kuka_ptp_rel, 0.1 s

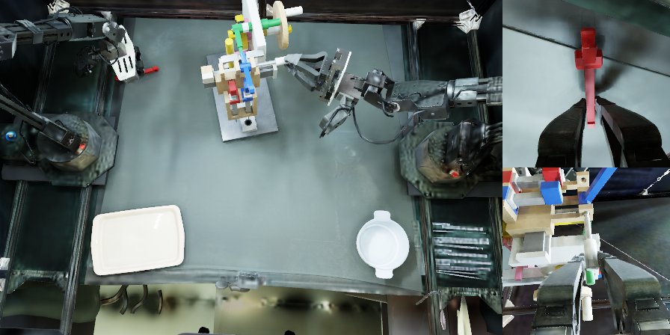R joints -13 -20 54 10 -35 -98, 111 -62 286, 30 96 0, 1 -1 100, 12. L joints 64 -4 50 -8 37 -130, 233 327 18, 5 -12 -99, 94 33 1, 8. Camera -303 -5 972, 27 2 -96, 4 -100 -1

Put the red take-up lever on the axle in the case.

R: GRIP(0.0)
L: PTP_REL {A1 0.05, A2 -0.18, A3 -0.14, A4 0.06, A5 0.22, A6 -0.23}
L: GRIP(0.0)
